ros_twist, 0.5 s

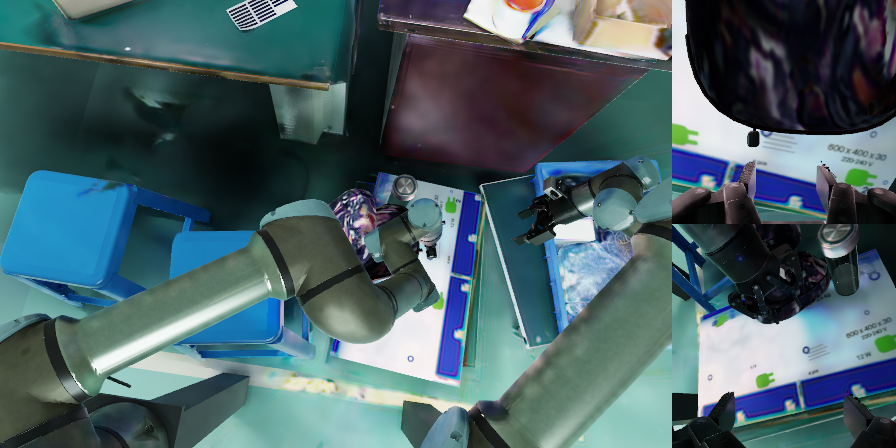R 554 -440 437, -26 49 -83, 87 -24 -42, 87. L 533 -247 275, 5 -25 -97, 98 22 0, 53. Camera 230 1 1530, 24 3 -97, 14 -99 1

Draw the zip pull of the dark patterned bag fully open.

right_twist: {linear: {x: -0.003, y: 0.019, z: -0.112}, angular: {x: 0.00, y: -0.23, z: 0.23}}
right_gripper: {position: 0.087}
left_twist: {linear: {x: 0.000, y: 0.000, z: 0.000}, angular: {x: 0.00, y: 0.00, z: 0.00}}
left_gripper: {position: 0.052}
